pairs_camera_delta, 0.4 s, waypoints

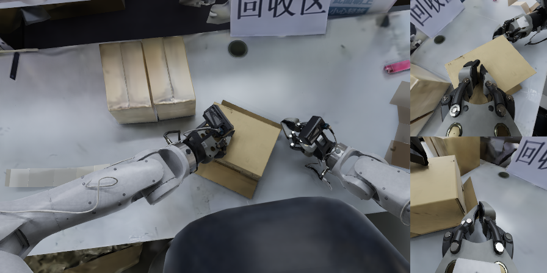R 215 -35 929, -75 -54 38, 63 -76 17, 0. L 62 -11 859, 70 -39 60, 59 79 -18, 0. Camera 969, 0 -23 -97

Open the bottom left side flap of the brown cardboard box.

R: position x=-13 y=+0 z=+17 rotation rx=-0.1 ry=-0.4 rz=+0.1 | L: position x=-4 y=+1 z=+5 rotation rx=-0.4 ry=-0.7 rz=-0.2
